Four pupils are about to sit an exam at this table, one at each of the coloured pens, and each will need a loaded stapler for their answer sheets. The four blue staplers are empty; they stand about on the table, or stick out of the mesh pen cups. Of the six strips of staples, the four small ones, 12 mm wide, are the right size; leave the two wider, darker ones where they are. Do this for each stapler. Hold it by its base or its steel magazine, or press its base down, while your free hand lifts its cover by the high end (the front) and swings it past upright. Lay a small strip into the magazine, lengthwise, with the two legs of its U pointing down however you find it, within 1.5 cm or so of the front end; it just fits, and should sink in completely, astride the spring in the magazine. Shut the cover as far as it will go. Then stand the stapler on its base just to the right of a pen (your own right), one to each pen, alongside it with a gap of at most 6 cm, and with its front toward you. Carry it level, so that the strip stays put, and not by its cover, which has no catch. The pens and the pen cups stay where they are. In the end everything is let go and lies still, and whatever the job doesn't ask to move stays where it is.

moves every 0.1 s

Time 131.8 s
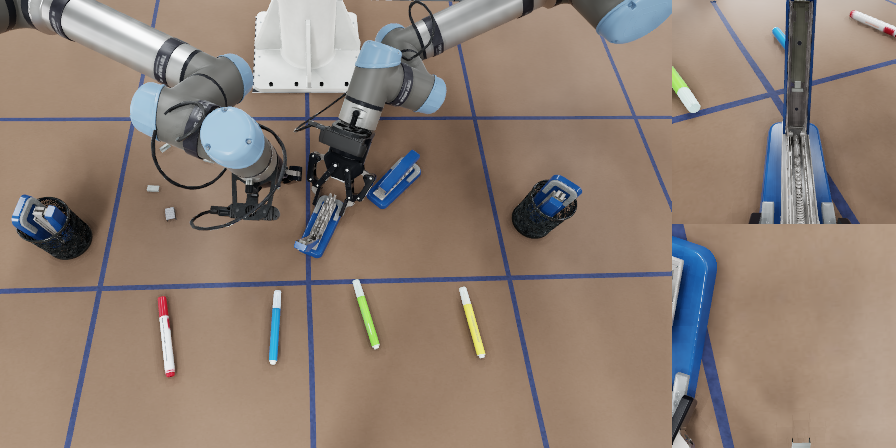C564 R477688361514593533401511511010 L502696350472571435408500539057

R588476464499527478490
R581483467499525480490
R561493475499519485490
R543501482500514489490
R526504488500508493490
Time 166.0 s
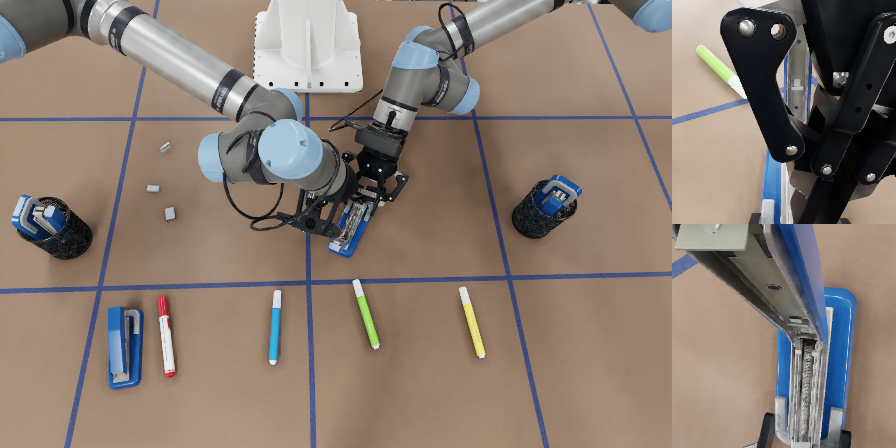C564 R517686351541588523413530538010 L518696351471571436409500541057

R500498499
hold
hold
hold
hold
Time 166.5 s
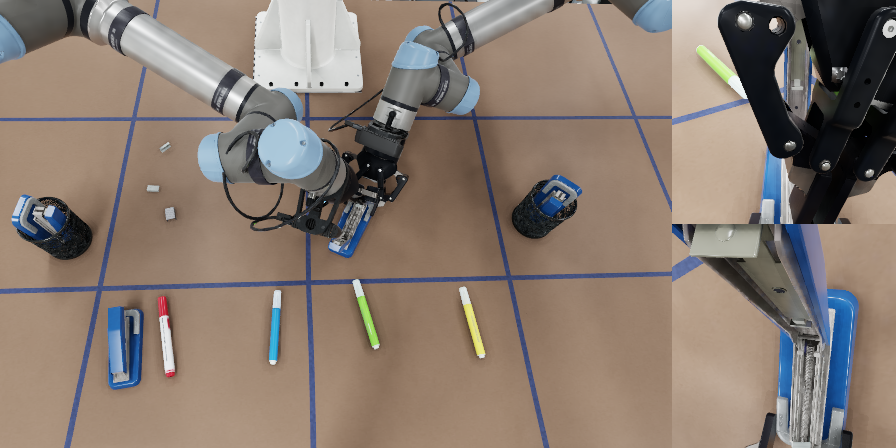C564 R517686351541588523413530538010 L518696351471571436409500541057

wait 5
R499503500
R499504500500501499490
R499505500
R499506500
R500505500
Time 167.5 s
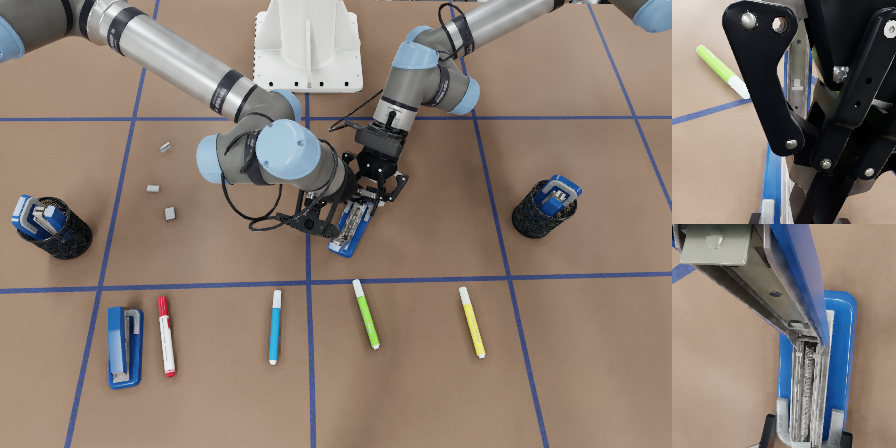C564 R517686351542588523413531538010 L518696351471571436409500541057

R500504501
R500503501
R499503502
R499502502
R498502502
R499502502503500506490
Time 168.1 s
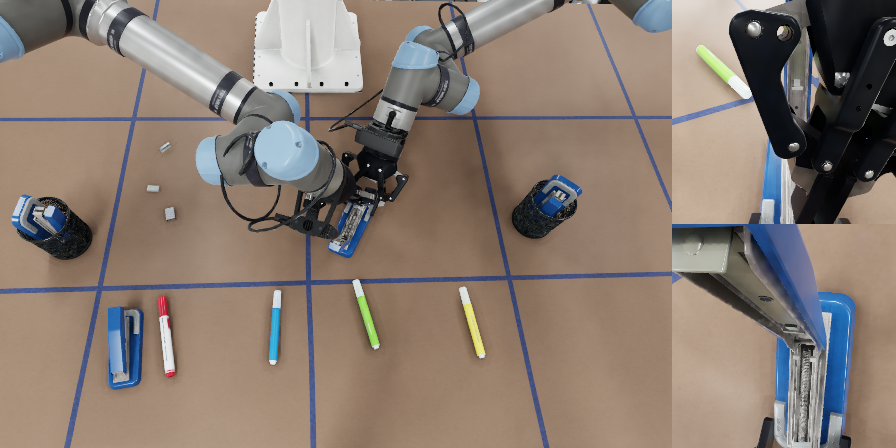C564 R517687351542588523413531539010 L518696351471571436409500542057

R500502502505500511490
R500502501507500517490
R501502501509500520490
R500502500510500522490
R500502500510500522490
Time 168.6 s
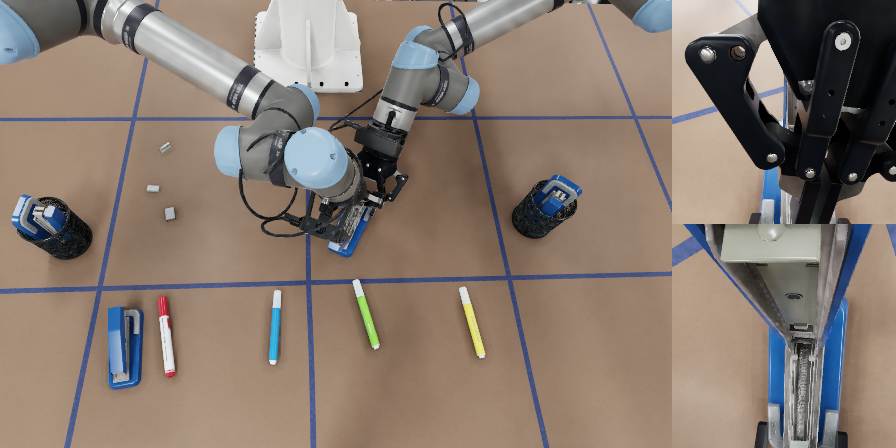C564 R517688351527592529410514540005 L517696351471571436409500542057

R500500499508500517492
R502498499505500511500
R502497499503500506500
R500500500500500500500
R500500500500500500500
